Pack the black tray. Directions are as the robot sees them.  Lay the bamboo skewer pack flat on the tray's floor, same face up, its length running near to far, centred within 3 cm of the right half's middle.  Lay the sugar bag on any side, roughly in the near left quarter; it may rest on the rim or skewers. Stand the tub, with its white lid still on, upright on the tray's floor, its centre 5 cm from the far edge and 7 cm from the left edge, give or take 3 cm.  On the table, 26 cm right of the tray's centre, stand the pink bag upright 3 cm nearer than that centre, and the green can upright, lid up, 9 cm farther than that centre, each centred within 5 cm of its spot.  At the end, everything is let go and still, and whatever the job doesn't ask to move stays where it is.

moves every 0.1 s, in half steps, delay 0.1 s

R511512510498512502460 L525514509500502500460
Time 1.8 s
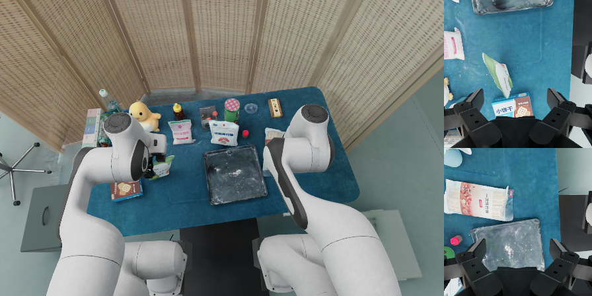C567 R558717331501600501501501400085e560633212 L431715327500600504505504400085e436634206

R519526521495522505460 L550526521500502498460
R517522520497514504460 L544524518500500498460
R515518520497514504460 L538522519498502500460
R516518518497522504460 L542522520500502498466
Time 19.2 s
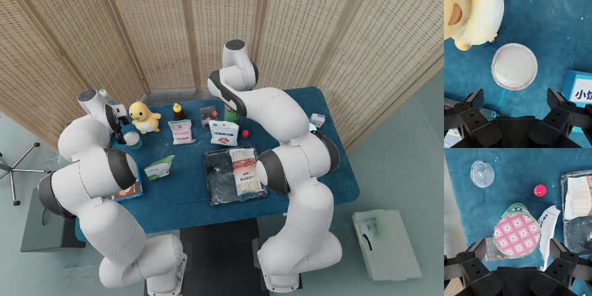C567 R509738412500600499503499400085e546647301 L372764381500600500541500409085e416642289

R499524504
R500530502
R500530502
R502520502
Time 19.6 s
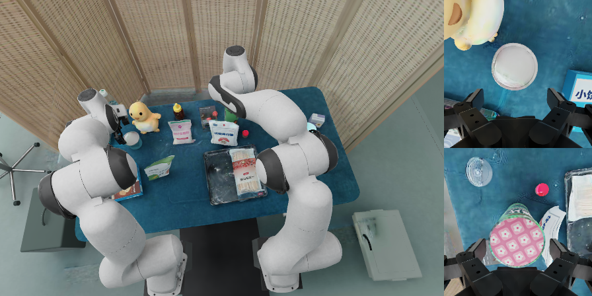C567 R509743412500600499503499400085e546648303 L372764381500600499541500409085e416642289

R502516502
R501518504
R501516504
R502512502
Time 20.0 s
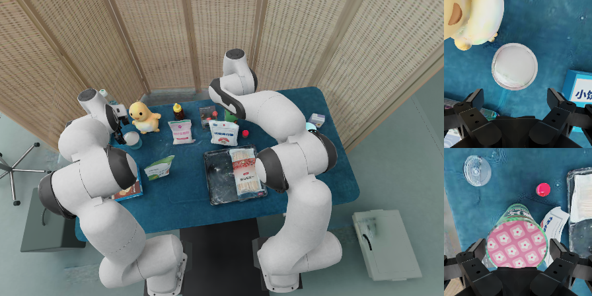C567 R509747412500600499503499400085e546649303 L372764381500600499541500409085e416642289

R502512502
R500514502
R500510502502500498460
R502504502502500498460
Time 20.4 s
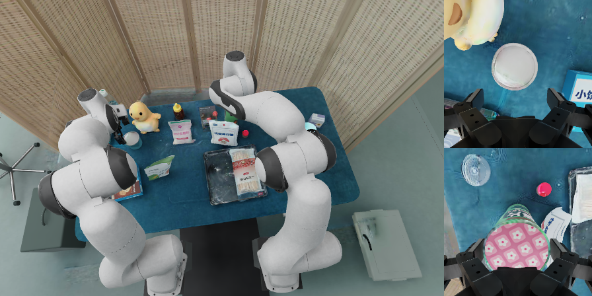C567 R509749412500600499503499400083e546649304 L372764381500600499541500409085e416642289

R502500502500502498460
R502500500500502500460
R500498502500500500460
R500498502500500500460
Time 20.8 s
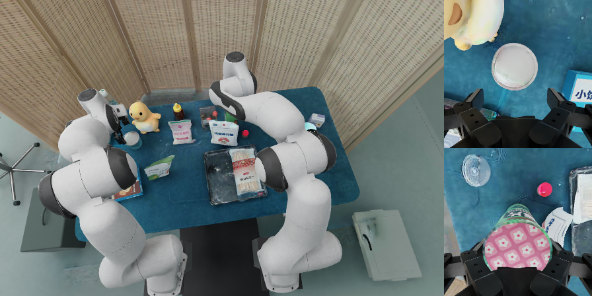C567 R509750412500600500502500400073e546649304 L372764381500600499541500409085e416642289

hold
hold
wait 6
R500470500
R500438500
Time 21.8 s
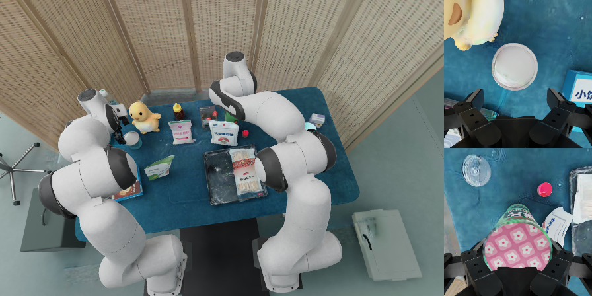C567 R509749412500600500502500400073e546649303 L372764381500600499541500409085e416642289

R512414498
R523418493
R550458490
R566486489
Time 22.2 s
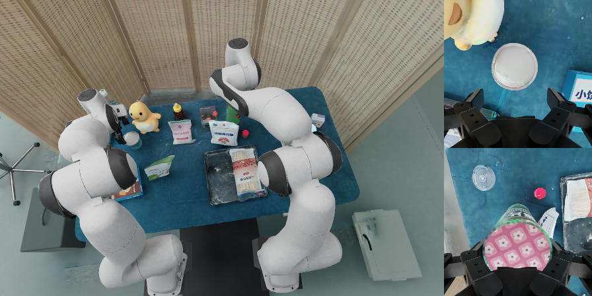C567 R512733412500600500502500400073e547645299 L372764381500600499541500409085e416642289

R570500487
R565498482
R561498478
R564502476
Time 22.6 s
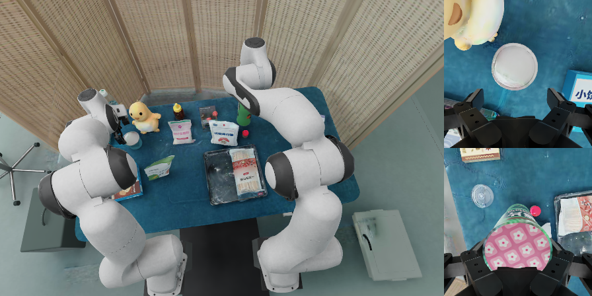C567 R526732409500600499502499400073e552641295 L372764381500600499541500409085e416642289

R564506470
R559506464
R556506459
R552506457
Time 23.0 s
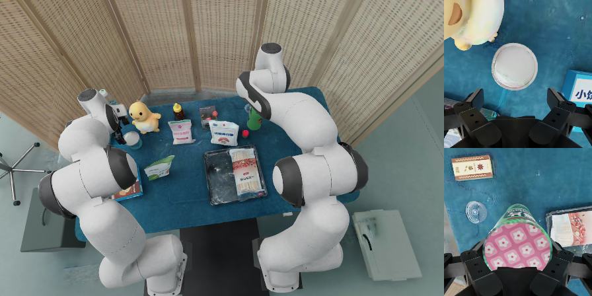C567 R540733403500600499502499400073e555637289 L372764381500600499541500409085e416642289

R551508452
R549508448
R549508448
R549510448
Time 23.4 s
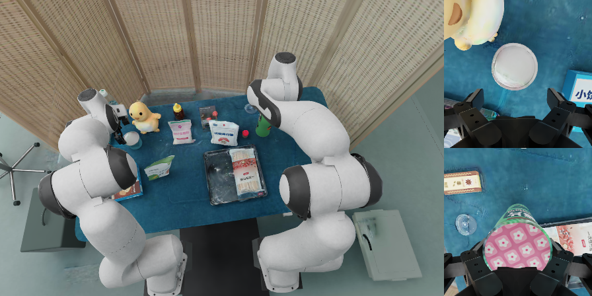C567 R551734393500600499502499400073e558632280 L372764381500600499541500409085e416642289

R549510448
R547508448
R547508450
R547510450
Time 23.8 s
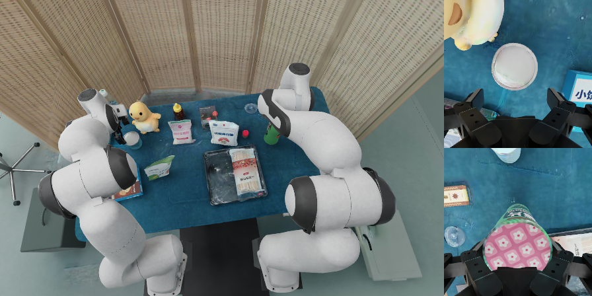C567 R561736383500600499502499400073e559629272 L372764381500600499541500409085e416642289

R547518452
R540522457
R529520467
R517524480
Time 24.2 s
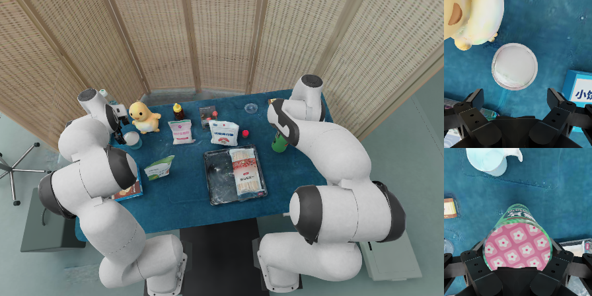C567 R571739373500600499502499400073e560627266 L372764381500600499541500409085e416642289

R510526489
R507526493
R504522497
R502516498
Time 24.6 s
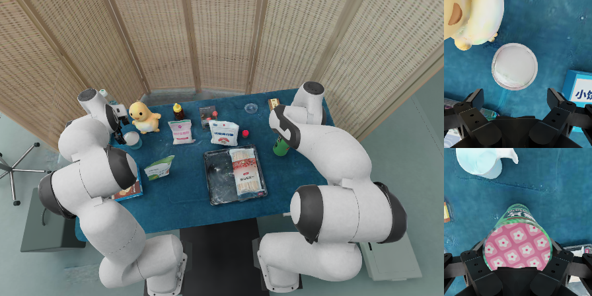C567 R573744371500600500502500400073e561627266 L372764381500600499541500409085e416642289

R500516500
R500518500
R500518500
R500516498
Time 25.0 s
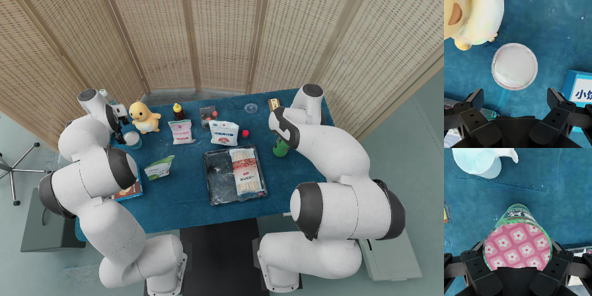C567 R573747371500600500502500400073e561628267 L372764381500600499541500409085e416642289

R500510498
R500506500500498500514
R500502500500498500512
R500502500500500500512
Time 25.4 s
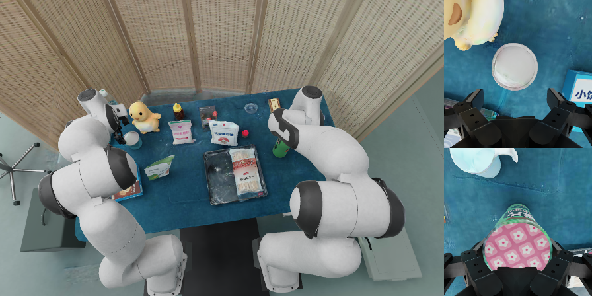C567 R573749371500600500502500400076e561628268 L372764381500600499541500409085e416642289

R500502500500500500506
hold
hold
hold
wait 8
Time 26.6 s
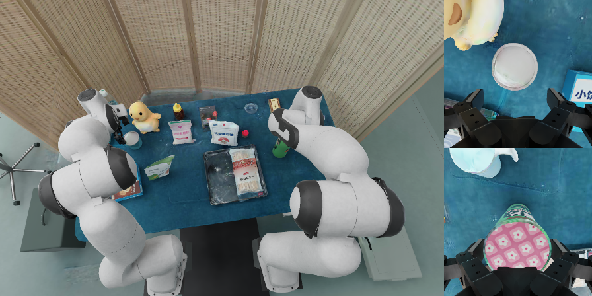C567 R573749371500600499502500400085e561628268 L372764381500600499541500409085e416642289

R500468500
R500436500
R483416504498500500473
R469424508498502500473
R445468517496504499476
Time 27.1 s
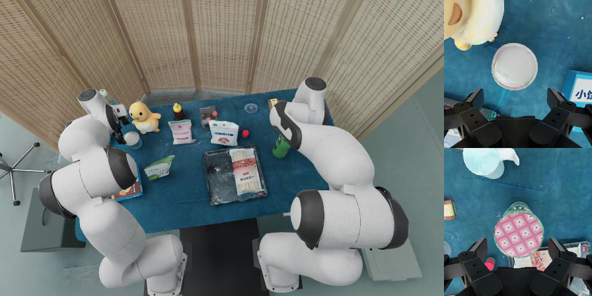C567 R571736372500600500502500400077e560627263 L372764381500600499541500409085e416642289

R437494520494504499486
R432506523494502499495
R436502528496502499500
R436500524496504499500
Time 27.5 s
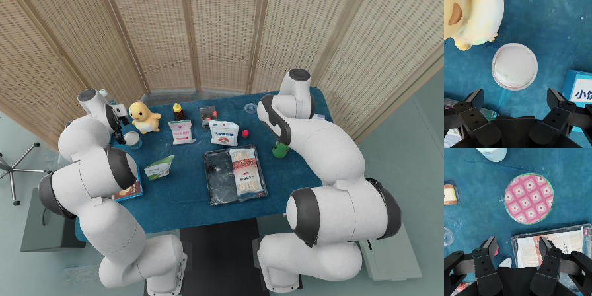C567 R557735376500600497501497400058e558627267 L372764381500600499541500409085e416642289

R437504522496504499500
R434510524494504499500
R438512524494504499500
R438512526494504499500
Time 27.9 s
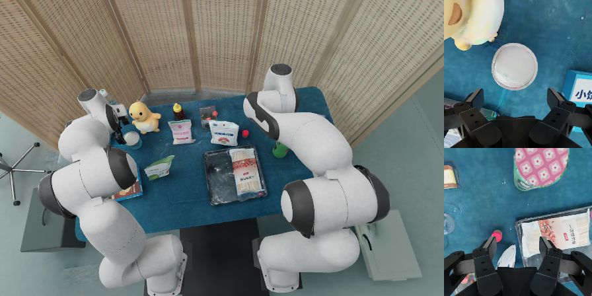C567 R544736381500600494498494400058e556629273 L372764381500600499541500409085e416642289

R438512524496504499500
R436514524496504499500
R437514522496504499500
R438516524494504499500
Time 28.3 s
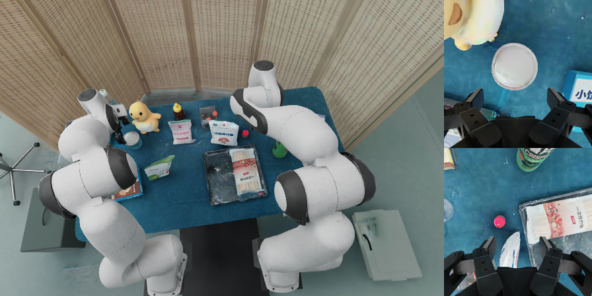C567 R528740386499600491495491401058e553634283 L372764381500600499541500409085e416642289

R438516524494504499500
R438516526
R436514524496502499500
R443512521494504499500
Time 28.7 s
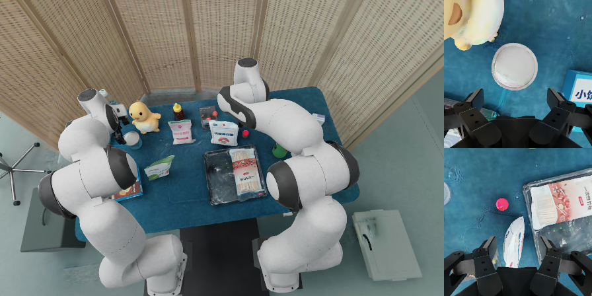C567 R517743390499599489494488401058e550638290 L372764381500600499541500409085e416642289

R453510518494504499500
R463508517
R481504508
R483502506
